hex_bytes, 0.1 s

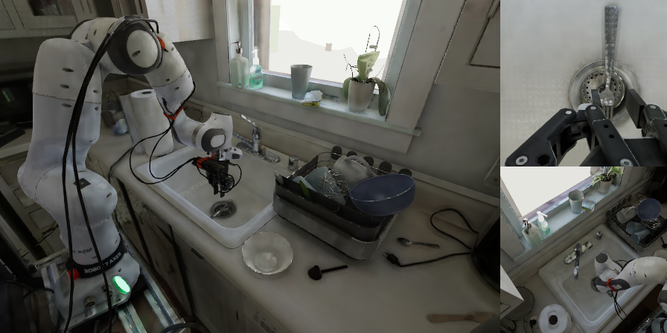R -138 665 815, -8 99 -14, -82 1 57, 33. Camera 589, 0 55 84, 100 1 0

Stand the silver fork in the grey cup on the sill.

7DF80D845800800800A27
